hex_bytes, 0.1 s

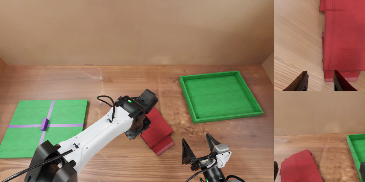R 213 584 178, -25 2 97, 96 17 24, 97. L 2 664 244, 8 99 12, 79 -13 60, 31. Camera 783, 0 83 55, 100 0 0

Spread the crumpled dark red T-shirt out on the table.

8008008008008008000007968478668597F2808B0F
